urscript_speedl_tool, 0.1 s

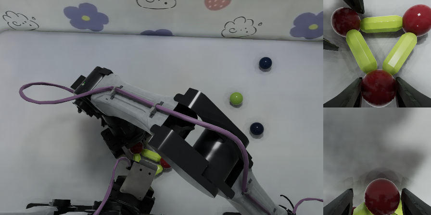R -80 697 133, 17 93 -32, 82 5 58, 52. L -69 690 47, 15 83 54, 92 9 -38, 34. Camera 721, -2 94 33, 100 2 0

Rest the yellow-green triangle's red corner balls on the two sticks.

speedl(in_tool([-0.022, 0.032, -0.130, 0.04, 0.37, -0.05]), a=5) # right
rq_move(97) # right
speedl(in_tool([0.000, 0.000, 0.000, 0.00, 0.00, 0.00]), a=5) # left
rq_move(255) # left
